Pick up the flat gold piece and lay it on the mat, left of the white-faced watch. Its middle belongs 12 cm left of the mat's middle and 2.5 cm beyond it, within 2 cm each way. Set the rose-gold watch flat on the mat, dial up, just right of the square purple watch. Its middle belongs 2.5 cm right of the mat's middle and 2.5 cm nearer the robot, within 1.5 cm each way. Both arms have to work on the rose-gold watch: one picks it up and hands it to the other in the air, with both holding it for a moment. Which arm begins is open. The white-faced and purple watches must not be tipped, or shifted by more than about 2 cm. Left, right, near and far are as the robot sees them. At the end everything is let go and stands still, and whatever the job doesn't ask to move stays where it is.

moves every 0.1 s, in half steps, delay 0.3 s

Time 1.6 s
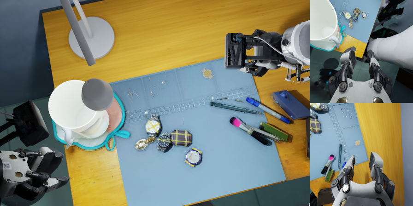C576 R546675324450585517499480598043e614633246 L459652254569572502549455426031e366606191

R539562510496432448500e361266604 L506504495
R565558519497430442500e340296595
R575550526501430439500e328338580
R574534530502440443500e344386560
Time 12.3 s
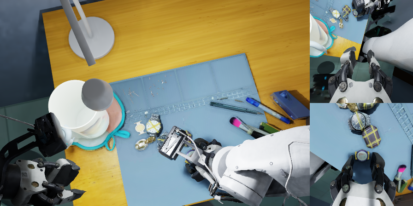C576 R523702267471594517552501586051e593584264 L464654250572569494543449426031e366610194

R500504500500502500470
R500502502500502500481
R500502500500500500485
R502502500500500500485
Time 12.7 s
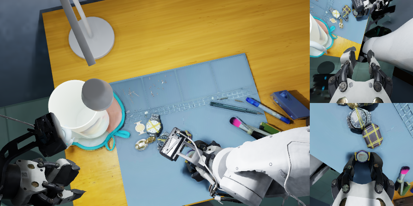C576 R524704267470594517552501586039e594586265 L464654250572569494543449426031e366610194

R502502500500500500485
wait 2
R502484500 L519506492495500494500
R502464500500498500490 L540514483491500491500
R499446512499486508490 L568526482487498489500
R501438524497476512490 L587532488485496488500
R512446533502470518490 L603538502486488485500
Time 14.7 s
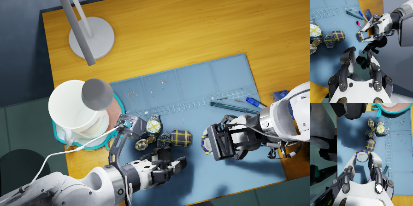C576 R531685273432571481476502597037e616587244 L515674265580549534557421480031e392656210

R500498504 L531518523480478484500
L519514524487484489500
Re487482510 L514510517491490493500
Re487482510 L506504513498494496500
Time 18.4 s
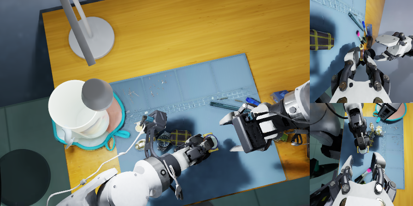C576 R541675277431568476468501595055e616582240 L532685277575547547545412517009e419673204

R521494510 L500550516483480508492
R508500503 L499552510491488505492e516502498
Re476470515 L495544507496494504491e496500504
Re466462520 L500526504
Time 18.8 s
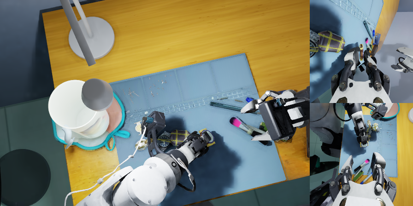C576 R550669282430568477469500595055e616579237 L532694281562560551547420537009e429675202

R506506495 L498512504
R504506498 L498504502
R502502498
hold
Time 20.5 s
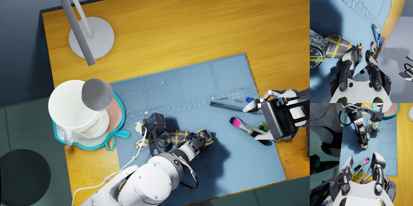C576 R551669282431568477469500595055e612574239 L531700282559562552548422540020e430675202

L473464479
L474446487
L475432495
L480438504
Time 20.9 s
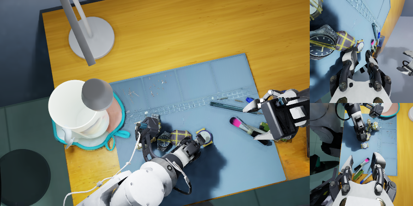C576 R551669282431568477469500595055e612574239 L526696278559563551548422540020e423674203

L488454501
L496478498e483486528
L500490500e492492515
hold
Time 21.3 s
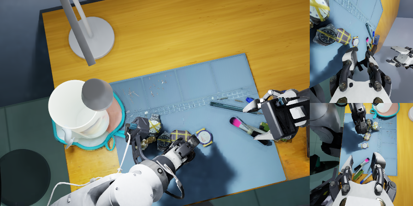C576 R551669282431568477469500595055e612574239 L523686277559563551547422541020e416670211

hold
hold
hold
hold
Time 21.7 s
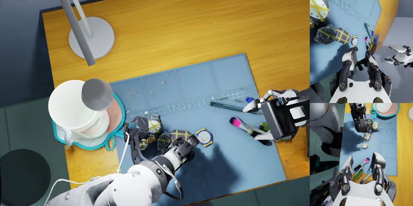C576 R551669282431568477469500595055e612574239 L522685277558563552548422541020e414668214

hold
hold
hold
hold
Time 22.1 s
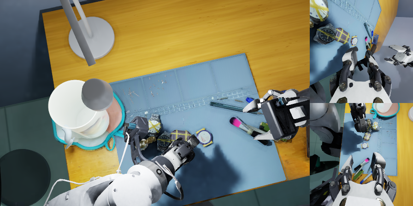C576 R551669282431568477469500595055e612574239 L522684277559562552547422541020e414668214

hold
hold
hold
hold
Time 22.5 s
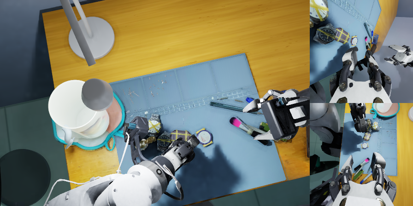C576 R551669282431568477469500595055e612574239 L522684277559562552547422541020e414668214

hold
hold
hold
hold
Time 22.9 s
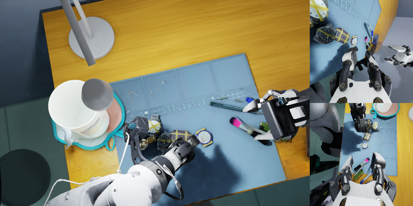C576 R551669282431568477469500595055e612574239 L522684277559562552547422541020e414668214

done
